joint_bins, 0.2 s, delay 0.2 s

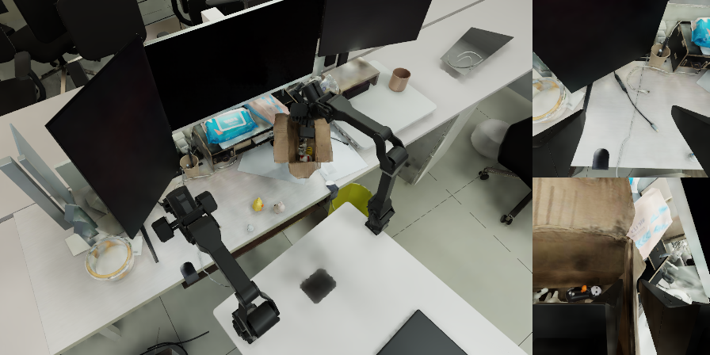R joints 5 96 93 -44 8 -53, 461 -294 255, 68 -8 -72, 57 -56 60, 13. L joints 0 72 80 -49 1 0, 352 298 300, 75 -3 -66, -2 -100 2, 85. Camera -224 422 1230, 45 -36 -82, -62 -78 0

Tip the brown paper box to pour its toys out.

126 123 116 143 134 107 0 128 128 128 128 128 128 253
